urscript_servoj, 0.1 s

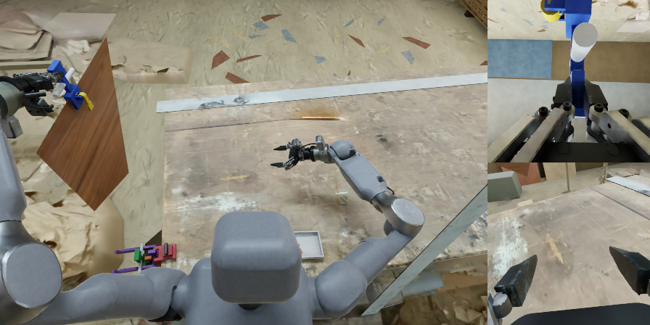R joints 23 36 -63 70 68 -2 -59, 608 -126 157, 20 88 -43, 98 -21 1, 87. L joints 52 61 -11 -69 49 -38 -40, 522 542 655, 91 -3 -42, 3 100 0, 12. Camera -113 31 1141, 57 -2 -82, 0 -100 2
servoj([0.3949, 0.6199, -1.1011, 1.2220, 1.1788, -0.0349, -1.0245]) # right
rq_move(4) # right
servoj([0.8991, 1.0672, -0.1838, -1.2074, 0.8605, -0.6548, -0.7013]) # left
rq_move(220) # left

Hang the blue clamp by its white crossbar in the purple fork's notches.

rq_move(5) # right
servoj([0.8978, 1.0531, -0.0897, -1.1584, 0.9193, -0.6160, -0.8189]) # left
rq_move(255) # left
